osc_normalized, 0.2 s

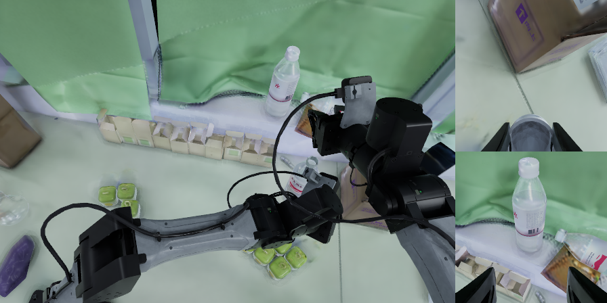R 409 -160 353, 85 35 -40, 38 -92 1, 53. L 275 -222 160, 42 -63 -65, -43 -77 47, 30. Camera 11 -3 814, 51 3 -86, 15 -99 5

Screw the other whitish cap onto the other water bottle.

[-0.183, -0.053, -0.089, -0.078, 0.093, 0.356, -0.29, 0.013, 0.090, 0.134, -0.478, 0.211, 0.099, 0.52]
